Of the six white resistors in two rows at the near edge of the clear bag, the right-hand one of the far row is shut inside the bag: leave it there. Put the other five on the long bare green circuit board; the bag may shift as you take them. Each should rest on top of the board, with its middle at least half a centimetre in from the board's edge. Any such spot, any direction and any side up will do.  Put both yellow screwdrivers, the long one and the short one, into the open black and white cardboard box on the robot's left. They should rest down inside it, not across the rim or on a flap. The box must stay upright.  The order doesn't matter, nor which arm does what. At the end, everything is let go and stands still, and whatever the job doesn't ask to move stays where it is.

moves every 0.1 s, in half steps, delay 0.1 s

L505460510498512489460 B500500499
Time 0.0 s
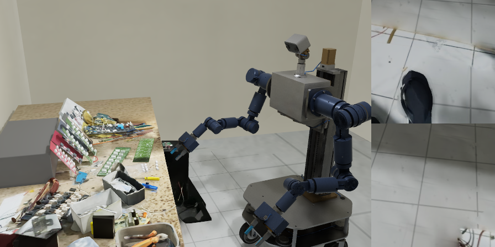C520 R481752796429565473464499593091e597714848 L573768607431567472463501593092e693717649 E500534

L511422517496524477460
L511410517497528475465
L512412518495528474482
L512408518495526474494
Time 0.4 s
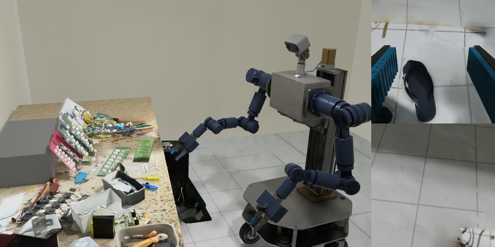C520 R481752796429565473464499593092e597714848 L575753612439577483481506598043e687714635 E500534

L512408518497526475500
L511406517497528475500
L511406515495528474500
L511406515494526476500
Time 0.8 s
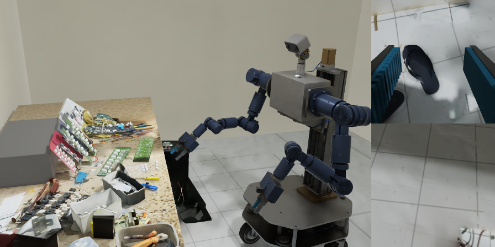C520 R481752796429565473464499593092e597714848 L577733617452587493504509599040e671705620 E500534

L511406515494526476500
L511406515495528474500
L511406515495528474500
L511406515494526476500
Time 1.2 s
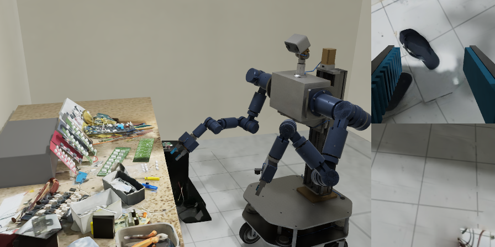C520 R481752796429565473464499593092e597714848 L580713622468595500527509596040e650689612 E500534

L511404515496526477500e432392470
L513404516497526475500e441380469
L514404514494526476500
L511404515494526476500
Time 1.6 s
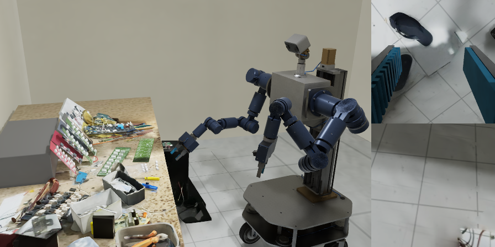C520 R481752796429565473464499593092e597714848 L582693627487599502548504588040e635667608 E500534

L511404515497526475500e458380503
L508444507496514488500e486424492
L504484495
L503498493
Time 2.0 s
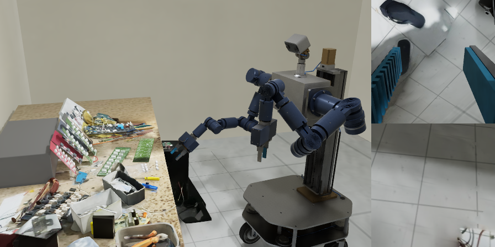C520 R481752796429565473464499593092e597714848 L584679631500600501561499579040e627649609 E500534

L503500493
L503500493
L501498496
hold
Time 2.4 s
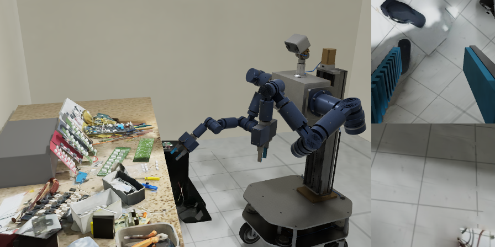C520 R481752796429565473464499593092e597714848 L584679630500600501561499579040e627649609 E500534

hold
B505501495
B510503489
B515504485
B518505482
B519506480
B520506480
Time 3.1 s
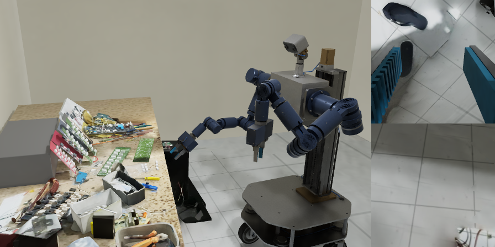C520 R479752799428565475466499594092e597714848 L579679631500600501562499578040e621649609 E500534

B520507480
B520507480
B520507480
B519507480
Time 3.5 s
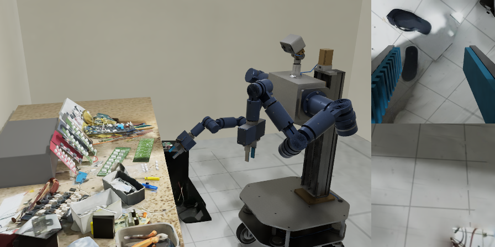C520 R476752804427565478470499595092e596714848 L570679631500600501565499576040e611649608 E500534

B519506479
B519506479
B519506479
B520507479
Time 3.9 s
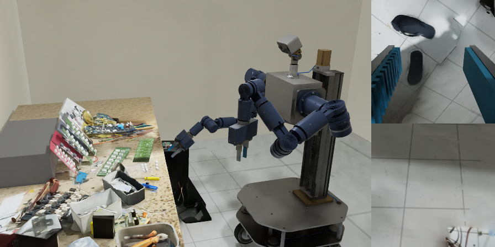C520 R474752808427565481474499596092e596714848 L561679633500600501568499573040e601649607 E500534

B520507480
B520507480
B519507480
B519507480
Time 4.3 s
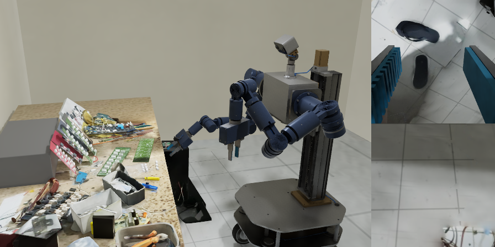C520 R472752813426565483477499597092e595714848 L552679634500600501571499570040e591649607 E500534

B519507479
B519507480
B519507479
B519507480
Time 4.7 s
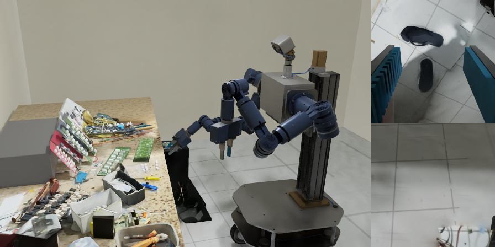C520 R470752818425565486481499598092e594714848 L543679636500600501574499568040e582649607 E500534

B519507480
B520507479
B520507479
B520506479
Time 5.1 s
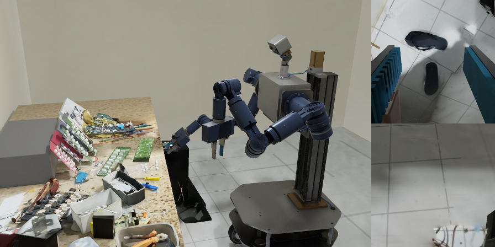C520 R469752822425565489485499599092e594714848 L534679638500600501576499565040e572649608 E500534

B519506479
B519506480
B519507480
B519507480
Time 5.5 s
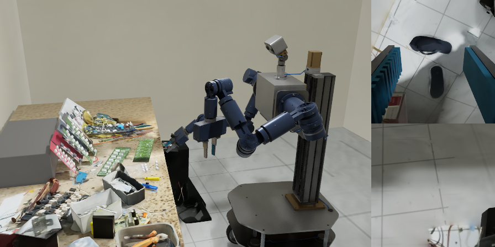C520 R467752827424565492489499599092e593714848 L525679640500600501579499562040e562649609 E500534

B519507480
B519507480
B519507479
B519507479
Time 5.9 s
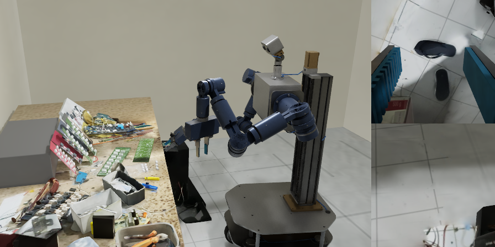C520 R466752832424565495493499600092e593714848 L517679643500600501581499559040e552649610 E500534

B519507479
B519507480
B519507480
B519507480
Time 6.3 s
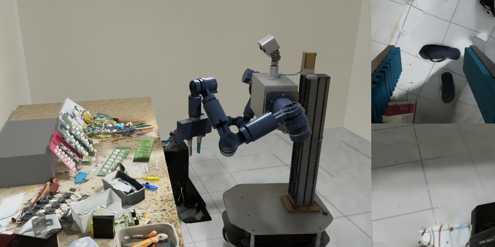C520 R465752837424565498496499600092e592714848 L509679646500600501583499555040e542649612 E500534

B519506480
B520506479
B520506479
B520506480
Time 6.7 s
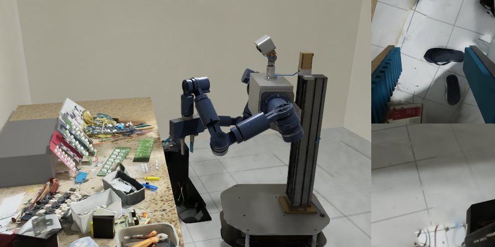C520 R464752841424565501500499600092e592714847 L500679649500600501585499552040e533649613 E500534

B520505480
B520505480
B520504480
B520504479
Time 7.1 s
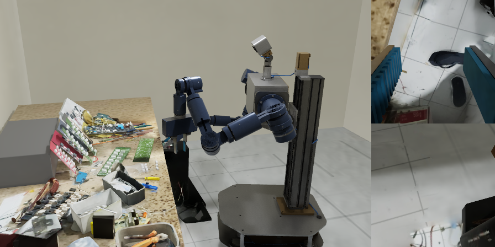C520 R463752846424565504504499600092e591714847 L492679652500600501587499549040e523649615 E500534

B520504479
B520504479
B520504480
B520504480
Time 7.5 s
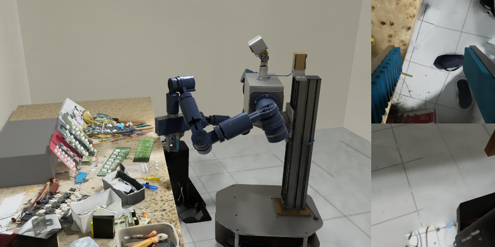C520 R463752851424565507508499600092e590714847 L484679656500600501589499546040e514649618 E500534

B520504480
B520504480
B520504479
B520504479
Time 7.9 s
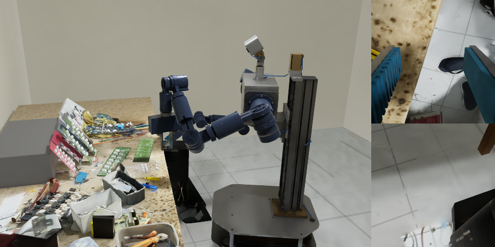C520 R462752855425565510512499599092e590714847 L476679660500600501591499542040e505649621 E500534

B520504479
B520504480
B520504480
B521504480
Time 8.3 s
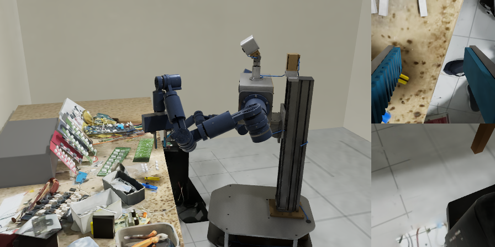C520 R462752860425565513516499599092e589714847 L469679665500600501592499539040e495649625 E500534

B521504480
B521504480
B520504479
B520504479
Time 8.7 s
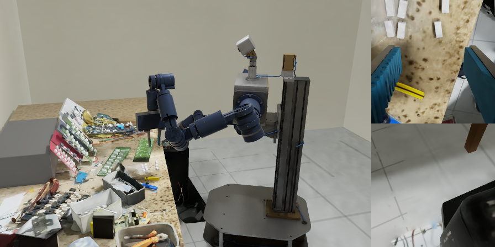C520 R462752865426565515519499598092e589714847 L461679669500600501594499535040e486649629 E500534

B520504479
B520504480
B520504480
B520504480
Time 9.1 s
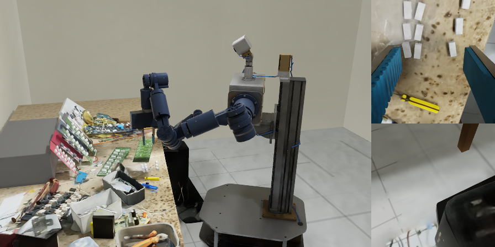C520 R463752870426565518523499597092e588714847 L454679675500600501595499531040e477649633 E500534

B520504480
B516503485
B511502490
B507501494
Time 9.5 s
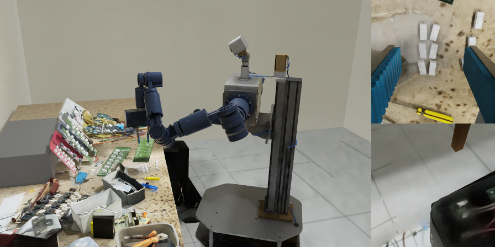C520 R463752875427565521526499596092e588714847 L447679679501600501596499528040e470649637 E500534

hold
hold
hold
hold
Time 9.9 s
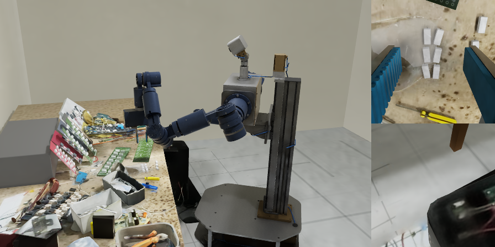C520 R463752876427565521527499596092e587714847 L446679680501600501596499527040e468649638 E503535

hold
E765546
E765546
E718517
E648502
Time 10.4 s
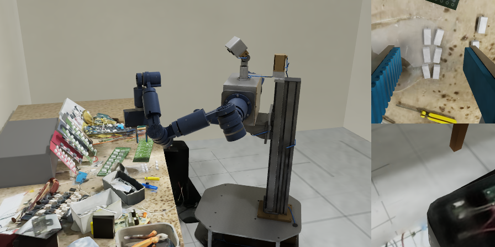C520 R463752876427565521527499596092e587714847 L446679680501600501596499527040e468649638 E527543

E576501
E519501
hold
hold
